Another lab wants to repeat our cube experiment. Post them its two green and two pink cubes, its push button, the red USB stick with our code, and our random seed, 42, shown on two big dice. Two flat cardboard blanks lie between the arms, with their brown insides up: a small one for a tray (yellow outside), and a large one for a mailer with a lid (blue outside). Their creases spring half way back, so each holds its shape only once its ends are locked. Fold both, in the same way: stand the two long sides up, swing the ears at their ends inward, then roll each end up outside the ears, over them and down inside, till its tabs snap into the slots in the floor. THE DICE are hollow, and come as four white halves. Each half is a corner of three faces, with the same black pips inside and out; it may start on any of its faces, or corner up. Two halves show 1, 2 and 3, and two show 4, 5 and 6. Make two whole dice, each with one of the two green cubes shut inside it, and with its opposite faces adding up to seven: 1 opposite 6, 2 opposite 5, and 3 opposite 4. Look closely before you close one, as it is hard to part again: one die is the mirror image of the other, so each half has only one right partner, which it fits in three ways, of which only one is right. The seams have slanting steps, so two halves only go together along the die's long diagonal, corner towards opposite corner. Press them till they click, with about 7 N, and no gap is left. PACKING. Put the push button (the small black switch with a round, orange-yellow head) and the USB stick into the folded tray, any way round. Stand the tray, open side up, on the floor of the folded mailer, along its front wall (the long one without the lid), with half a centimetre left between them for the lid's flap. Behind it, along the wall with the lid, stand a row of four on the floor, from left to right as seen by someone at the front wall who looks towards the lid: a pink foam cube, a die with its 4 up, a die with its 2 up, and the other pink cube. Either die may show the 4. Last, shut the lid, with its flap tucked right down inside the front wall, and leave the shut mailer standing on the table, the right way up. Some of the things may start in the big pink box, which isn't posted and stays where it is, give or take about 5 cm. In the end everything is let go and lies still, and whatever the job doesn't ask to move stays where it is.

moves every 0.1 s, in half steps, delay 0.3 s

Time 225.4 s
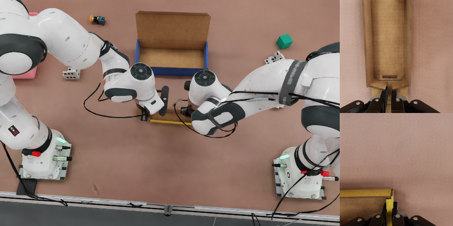C567 R532791365500600500600500491010e593637321 L480791370500600498490498400010e409634356

L498496500
hold
hold
hold
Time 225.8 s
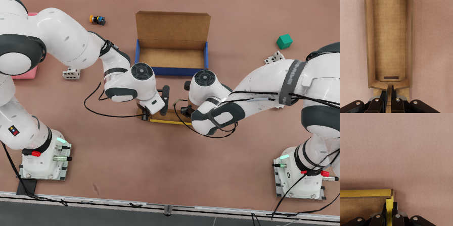C567 R532791365500600500600500491010e593637321 L480790371500600499490499400010e409634356

hold
hold
L494462498498476492490
L492422498496450484490
L476424500496426484490
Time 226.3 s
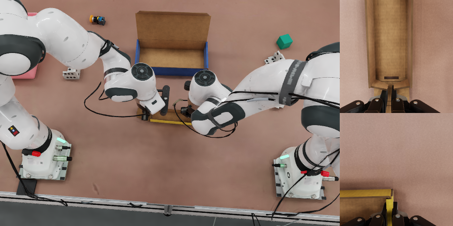C567 R532791365500600500600500491010e593637321 L480790371500600500490500400010e408634355

L458440506496414486500
L442468510496406490500
L438490509492404492500
L440502509490402492500
